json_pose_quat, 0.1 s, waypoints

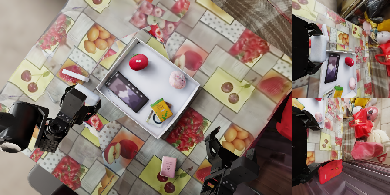R 471 -227 204, 83 11 -55, 14 -99 1, 107. L 264 204 87, 62 17 -77, 15 -98 -9, 85. Camera 372 33 937, 2 1 -100, 65 -76 0
{"right": {"position": [0.471, -0.227, 0.204], "rotation": [0.027, -0.878, -0.063, -0.473], "gripper": 0.107}, "left": {"position": [0.264, 0.204, 0.087], "rotation": [0.070, -0.939, -0.055, -0.333], "gripper": 0.085}}

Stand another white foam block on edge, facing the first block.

{"left": {"position": [0.230, 0.227, 0.077], "rotation": [0.086, -0.898, -0.081, -0.425], "gripper": 0.073}}
